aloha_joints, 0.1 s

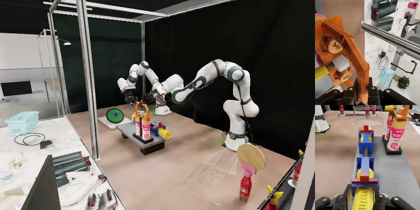R joints -73 46 91 -132 11 143 -90, 508 -257 271, -4 79 -61, 100 5 0, 41. L joints 12 14 -46 -117 11 180 -118, 644 113 387, 62 -52 -58, 71 6 70, 17. Camera 1284 1222 755, -56 -78 -28, -82 58 0
[0.208, 0.245, -0.802, -2.035, 0.186, 3.137, -2.057, 0.19, -1.279, 0.795, 1.583, -2.296, 0.184, 2.493, -1.563, 0.47]

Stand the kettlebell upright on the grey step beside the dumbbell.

[0.219, 0.258, -0.812, -2.040, 0.189, 3.121, -2.046, 0.00, -1.279, 0.795, 1.583, -2.296, 0.184, 2.493, -1.563, 0.47]
